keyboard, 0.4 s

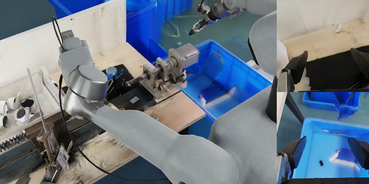R 267 925 1286, -37 84 40, 73 -1 68, 74. L -279 942 1080, -20 76 62, 94 -4 35, 74. Camera 1077, 0 72 69, 100 0 0

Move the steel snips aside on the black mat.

L> d56 f28 s7 k5 e16 l2
